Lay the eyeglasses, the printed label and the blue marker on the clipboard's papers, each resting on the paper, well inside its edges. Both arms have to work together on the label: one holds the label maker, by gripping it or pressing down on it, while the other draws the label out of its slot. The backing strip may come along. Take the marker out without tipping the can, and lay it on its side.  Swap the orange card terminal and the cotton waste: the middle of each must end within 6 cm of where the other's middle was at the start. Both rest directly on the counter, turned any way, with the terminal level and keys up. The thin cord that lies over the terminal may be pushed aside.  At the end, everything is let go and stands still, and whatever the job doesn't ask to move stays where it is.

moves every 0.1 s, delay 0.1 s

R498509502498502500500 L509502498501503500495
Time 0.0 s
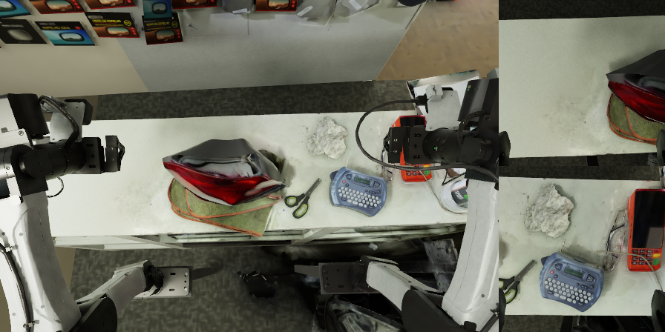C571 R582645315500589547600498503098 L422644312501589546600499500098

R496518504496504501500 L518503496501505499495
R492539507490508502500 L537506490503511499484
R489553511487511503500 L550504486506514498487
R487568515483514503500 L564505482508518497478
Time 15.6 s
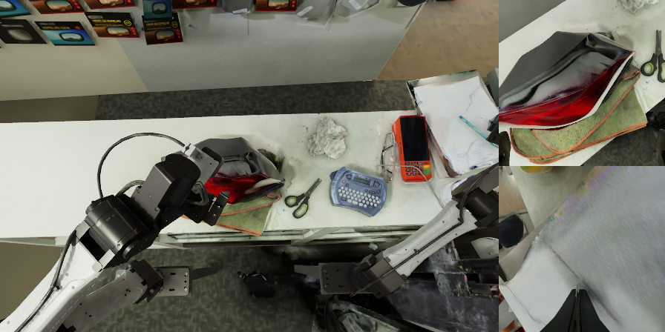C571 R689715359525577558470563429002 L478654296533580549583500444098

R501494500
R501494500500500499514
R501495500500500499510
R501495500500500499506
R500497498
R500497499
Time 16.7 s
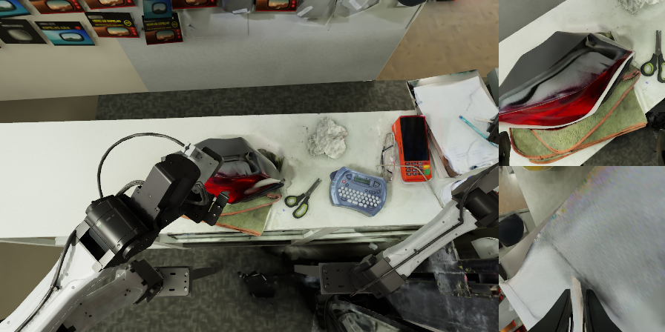C571 R688713358524578558469563429011 L478654296533580549583500444098

R494463492500497497500
R479463488496489493500
R463467484491481490500
R444477479486472486509
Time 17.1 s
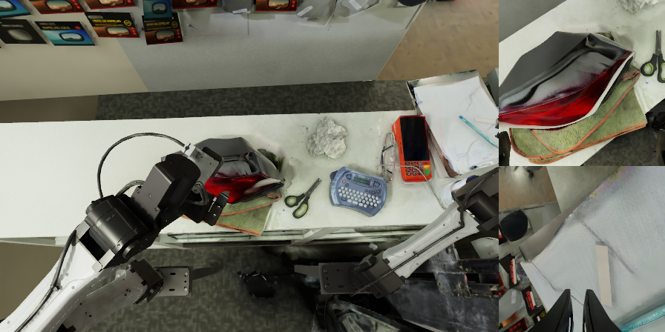C571 R681700354523579557481561423012 L478654296533580549583500444098

R434483480483465483509
R429491480482460480510
R430497479481458479505
R432503476481458478508
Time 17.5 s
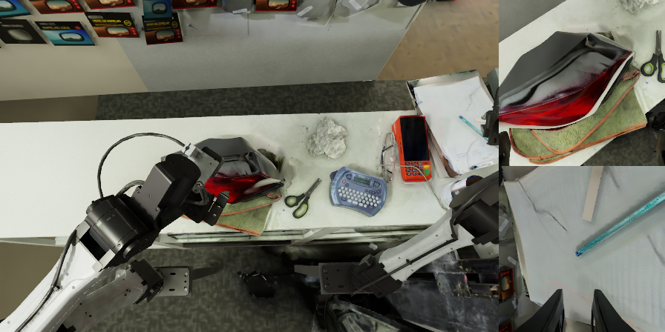C571 R657694347516585551521547415025 L478654296533580549583500444098

R434506475481459478505
R435507475481459478508
R436507476481459478505
R436508475481459478508
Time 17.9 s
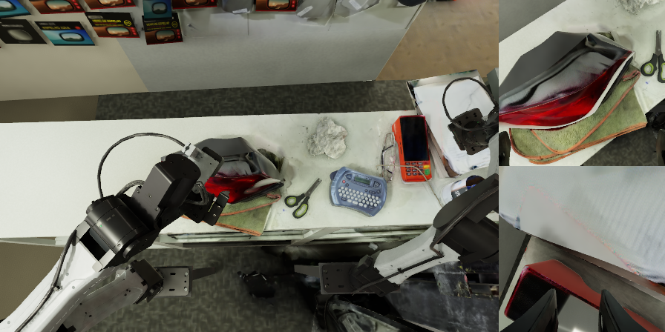C571 R633694340514590542563524426034 L478654296533580549583500444098

R436510474480459479506
R440513474481462480507
R444515475481464481505
R455518477483470483505
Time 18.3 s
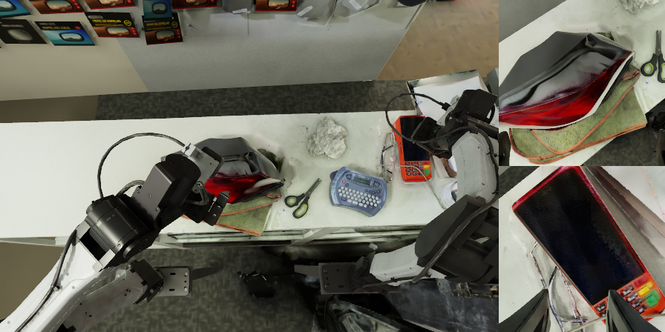C571 R611695333517593533590499457043 L478654296533580549583500444098

R464520480485474485500
R480521486489483489500
R490521490492489492500
R499516495496495495500
